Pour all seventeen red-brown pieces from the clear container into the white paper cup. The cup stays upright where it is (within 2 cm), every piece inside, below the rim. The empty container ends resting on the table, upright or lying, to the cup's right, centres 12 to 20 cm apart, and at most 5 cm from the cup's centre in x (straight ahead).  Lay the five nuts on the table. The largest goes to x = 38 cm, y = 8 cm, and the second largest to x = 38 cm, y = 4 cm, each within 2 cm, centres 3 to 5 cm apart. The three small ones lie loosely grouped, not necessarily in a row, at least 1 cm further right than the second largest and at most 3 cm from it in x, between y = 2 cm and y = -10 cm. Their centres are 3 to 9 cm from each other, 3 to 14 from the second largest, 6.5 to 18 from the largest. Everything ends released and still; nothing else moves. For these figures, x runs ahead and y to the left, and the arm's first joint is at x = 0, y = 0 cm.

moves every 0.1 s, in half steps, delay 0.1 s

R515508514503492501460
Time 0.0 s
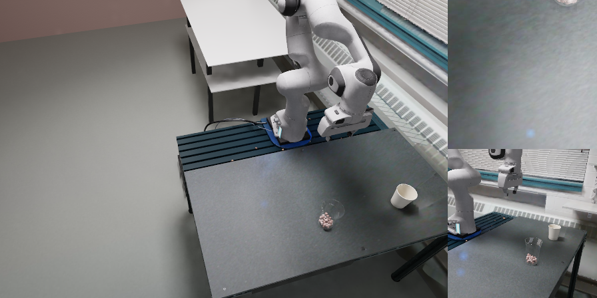C548 R610709453501600502403501474079e580622563

R530516527503484501460
R558530552513472506468
R569536566522462510490
R583542579526458513507
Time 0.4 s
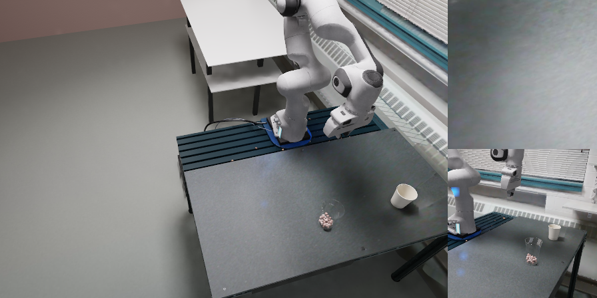C548 R616713459498600507408501462023e578623563

R587544577520456511500
R587546586511454507500
R588546587505454504500
R582546589500456500500
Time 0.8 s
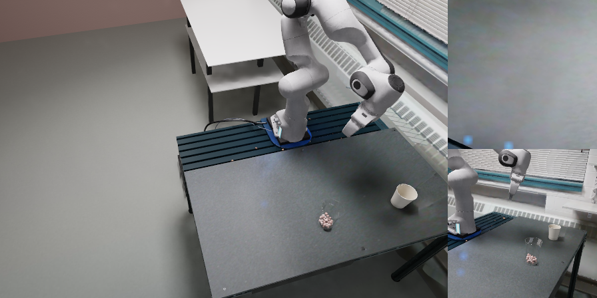C548 R634722477485597519426501433029e578620555

R583548590499456498500
R582550593497454495500
R581548594496454493500
R577548596497456490500
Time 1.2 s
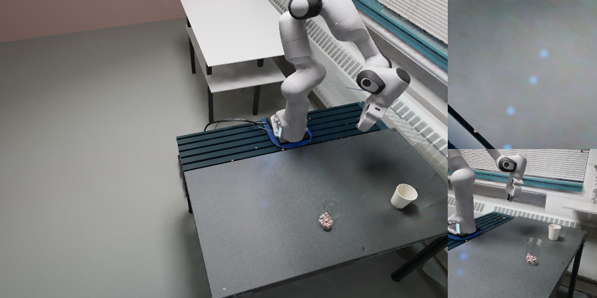C548 R652731496480597511454501411029e579618551

R575548597497456490500
R574550598497456488500
R575548600498456485500
R572548604500456479500
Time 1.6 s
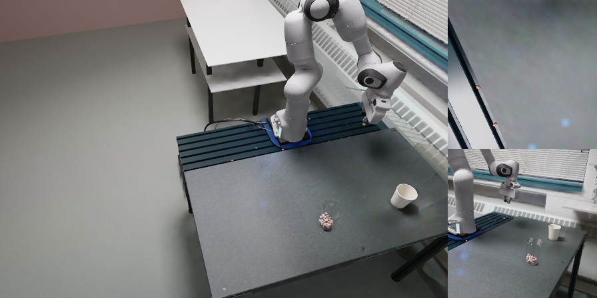C548 R669742520486599501491500400029e588617544

R571548605501456478500
R561546596503458485500
R556542588504462491500
R541528562501474495500
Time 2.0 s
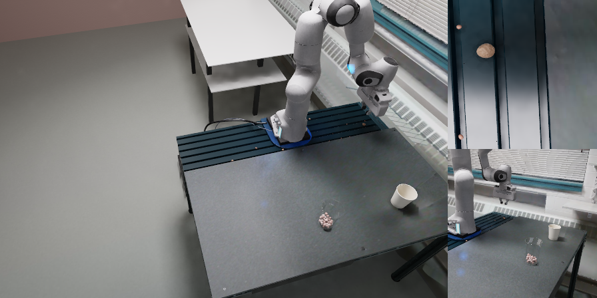C548 R681751539498600500521500402029e601617538

R527518542499484498500
R511506515497492499500
R506502506
hold
